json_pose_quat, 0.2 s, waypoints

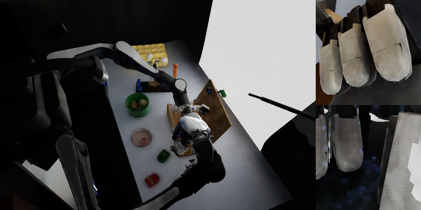R 318 -226 273, -70 39 -60, -52 -85 5, 29, tips 34 100 69, 35 45 75, 22 72 5, 35 72 -11, 51 70 -24. L 464 -152 96, -23 -6 -97, -17 -98 10, 32, tips 37 -100 72, 37 -41 74, 19 -71 12, 34 -70 -2, 41 -78 -26. Camera 122 -570 1023, 22 56 -80, 93 -37 0
{"right": {"position": [0.318, -0.226, 0.273], "rotation": [0.099, -0.857, 0.255, 0.437], "gripper": 0.029, "thumb": [0.034, 0.100, 0.069], "index": [0.035, 0.045, 0.075], "middle": [0.022, 0.072, 0.005], "ring": [0.035, 0.072, -0.011], "little": [0.051, 0.070, -0.024]}, "left": {"position": [0.464, -0.152, 0.096], "rotation": [0.042, 0.989, -0.088, -0.111], "gripper": 0.032, "thumb": [0.037, -0.100, 0.072], "index": [0.037, -0.041, 0.074], "middle": [0.019, -0.071, 0.012], "ring": [0.034, -0.070, -0.002], "little": [0.041, -0.078, -0.026]}}

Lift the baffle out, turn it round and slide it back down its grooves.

{"right": {"position": [0.318, -0.225, 0.273], "gripper": 0.036, "thumb": [0.034, 0.099, 0.069]}, "left": {"position": [0.464, -0.153, 0.091], "rotation": [0.038, 0.989, -0.093, -0.109], "gripper": 0.029, "thumb": [0.037, -0.101, 0.072]}}
